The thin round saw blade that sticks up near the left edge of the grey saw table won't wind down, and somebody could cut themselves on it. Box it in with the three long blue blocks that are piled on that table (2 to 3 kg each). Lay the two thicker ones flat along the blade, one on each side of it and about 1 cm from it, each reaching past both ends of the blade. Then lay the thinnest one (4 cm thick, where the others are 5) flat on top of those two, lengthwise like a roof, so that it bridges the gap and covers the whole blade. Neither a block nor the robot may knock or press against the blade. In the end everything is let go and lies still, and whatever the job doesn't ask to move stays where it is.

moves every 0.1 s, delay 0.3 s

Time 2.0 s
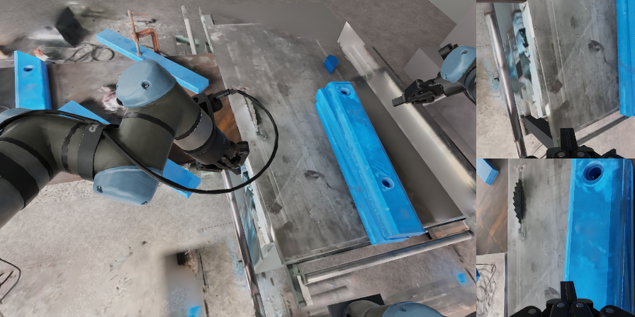C557 R635634397441579518581556518000 L517632329552585510585447508000

R522525536494498510500 L583522518494504489500
R522525537495499510500 L583523518493504489500
R522526536495499509500 L583523517493505489500
R518529533495499508500 L582523518493505489500
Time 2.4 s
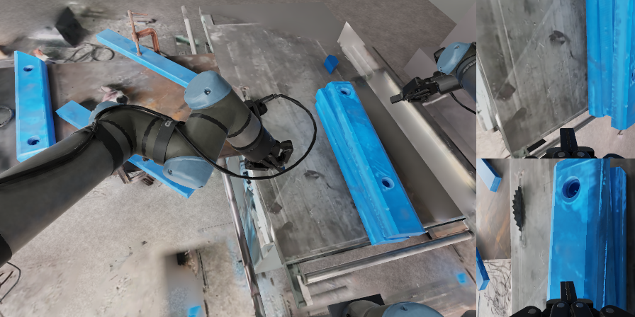C557 R643643409431572511573567515000 L547640335564577500577437508000

R513531529495499507500 L582523517494504489500
R501538521497499505500 L576531510495503491500
R493543514 L571539503496503493500
R486547509 L559554489497502496500
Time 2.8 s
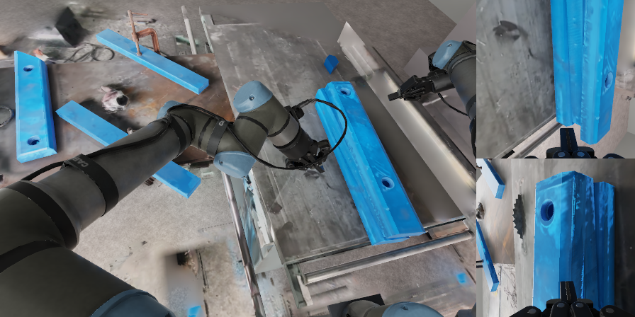C557 R651652422424564506565576512000 L577648342573567491568427509000

R485548509 L552563481
R488535507 L533552480
R492523504 L521534488
R497509501 L507512496
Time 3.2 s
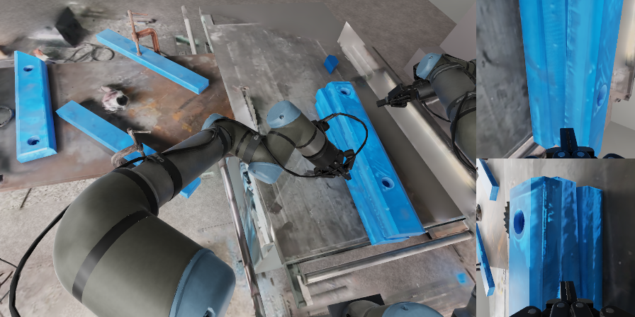C557 R648667427422562504562578511000 L601663342578561485562422511000

R498506500 L504506498
R499502500
hold
hold
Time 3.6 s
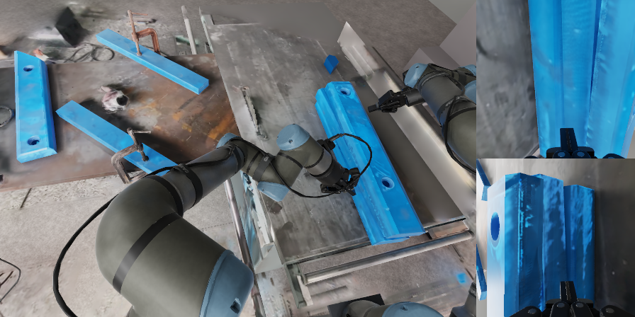C557 R646674429422562504562578511000 L608674338578560485562422511000

hold
R496506501 L505506501
R492511501 L509511501500498500500
R483518500500498500500 L518518503
R477521499500497500500 L523521503500497500500
R478516499 L522516504
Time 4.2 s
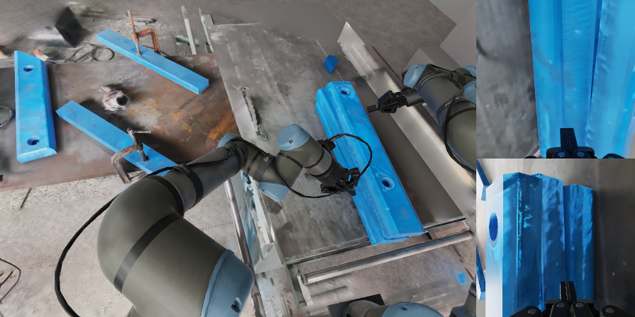C557 R645675429422562504562578511000 L609675338578560485562422511000

R484509498 L516508502
R490501498 L510501502
R490498498 L509501501
R491497499 L509501501
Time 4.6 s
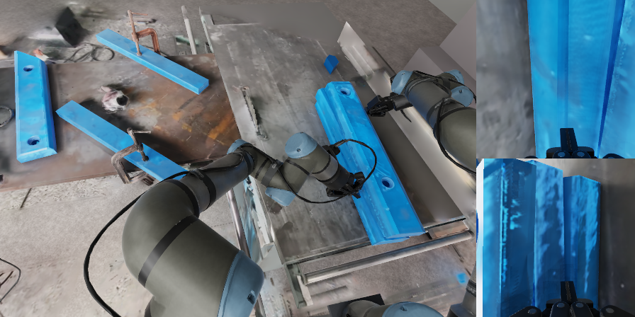C557 R638682429421562502562578512000 L616681339579560488562422513000

R490498500501499500500 L510501500499499500500
R487497501503497501500 L513501499497497500500
R483497501505496501500 L516501498496495499500
R475497501507494502500 L523500499494493498500
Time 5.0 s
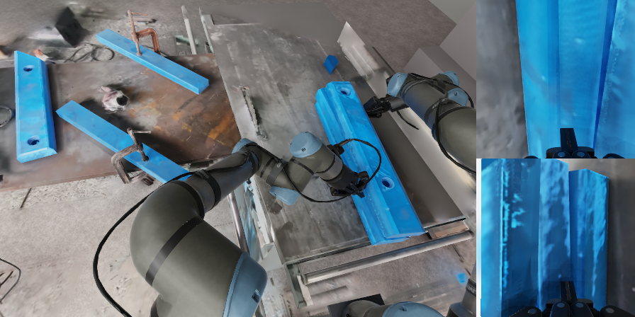C557 R635682428421562502562578512000 L619681340579560488562422513000

R500500500500500500500 L500500500500500500500
R500500500 L500500500500500500500
R511499501497502499500 L493499500
R500500500 L505496501
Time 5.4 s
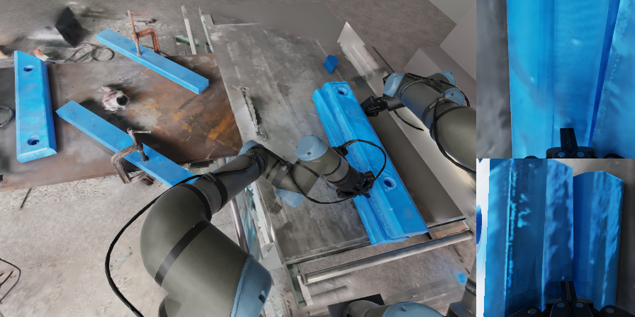C557 R630682428421561502560578518000 L625682339580559489560422520000

hold
hold
hold
hold
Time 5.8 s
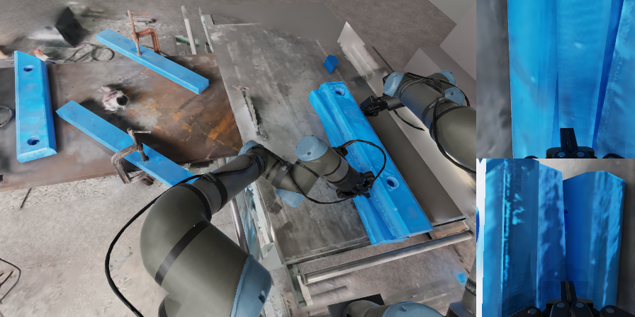C557 R632682428421561501560578517000 L624682339580559489560422520000

R497499501501498500500 L501500498500499500500
R493498501502495501500 L502500497500498500500
R491498501502495501500 L505500497
R491499500502497501500 L507498499499498500500
R491499499 L509497501
R490499499502499501500 L508501500498498499500
